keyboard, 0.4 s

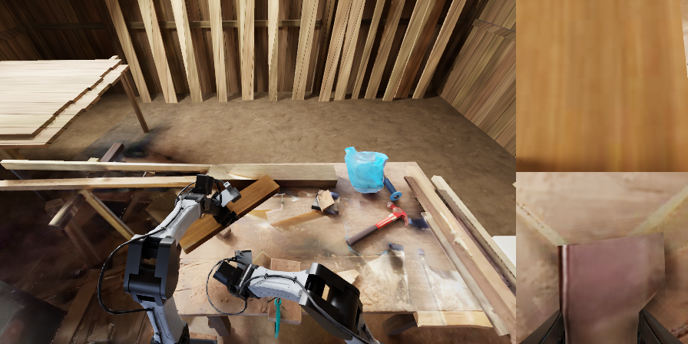R -58 885 320, -6 89 46, 99 1 11, 43. L -119 755 535, 48 78 41, 60 5 -80, 85. Camera 899, -1 71 71, 100 1 0

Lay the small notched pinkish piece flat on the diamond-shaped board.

R> d6 r39 w9 x7 L> x42
